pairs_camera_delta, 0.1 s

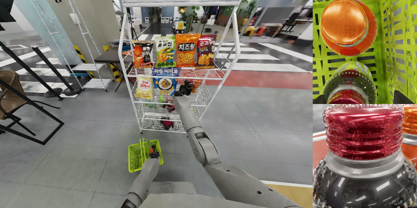R 319 -165 870, 66 -47 59, 75 48 -46, 65. L -21 559 952, -4 39 92, 99 -10 8, 55. Base. Camera 346, 0 -68 -73

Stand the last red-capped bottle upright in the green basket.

R: position x=-7 y=+11 z=-24 rotation rx=+0.3 ry=+0.0 rz=-0.1 grip=-40 | L: position x=+6 y=-12 z=-13 rotation rx=+0.0 ry=+0.2 rz=-0.1 grip=+1 | base forward=+0 left=+0 turn_left=+0.0
